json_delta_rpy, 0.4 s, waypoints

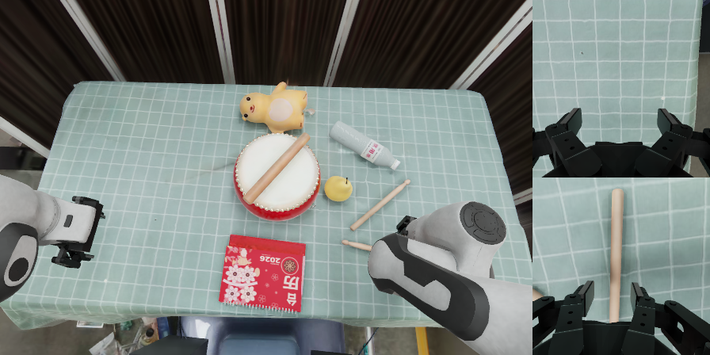R 378 -325 71, 1 0 -100, -99 15 -1, 40. L 329 401 153, 0 -1 -100, -100 0 0, 84. Camera 248 -5 844, 35 3 -93, 9 -100 0

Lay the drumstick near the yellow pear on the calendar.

{"right": {"position": {"x": -1.4, "y": 4.4, "z": -46.2}, "rotation": {"roll": -0.1, "pitch": 0.6, "yaw": 0.3}}, "left": {"grip": 1.00}}
